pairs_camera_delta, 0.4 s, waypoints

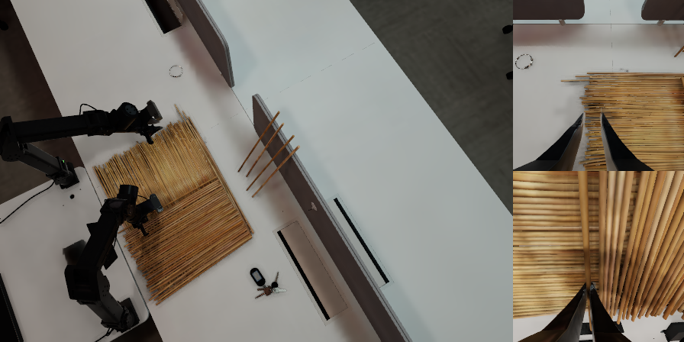R -444 185 1269, 1 27 96, 52 82 -24, 5. L -380 -177 1260, 55 -11 83, 49 85 -22, 25. Camera 1303, -1 -24 -97

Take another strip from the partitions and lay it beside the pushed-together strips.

R: position x=+0 y=+0 z=+7 rotation rx=+0.6 ry=+0.1 rz=+0.1 grip=-5 | L: rotation rx=+0.0 ry=-0.1 rz=+0.0 grip=+1
